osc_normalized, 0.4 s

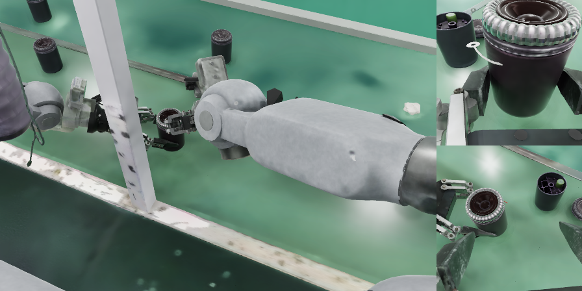R 552 53 176, 52 47 -72, 67 -74 0, 87. L 576 127 70, 42 -84 -35, -89 -45 0, 61. Camera 21 -227 790, 60 26 -76, 40 -92 0

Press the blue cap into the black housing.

[-0.012, -0.085, 0.074, 0.000, 0.000, 0.000, -1.00, -0.097, 0.304, -0.013, -0.006, -0.004, 0.140, -0.09]
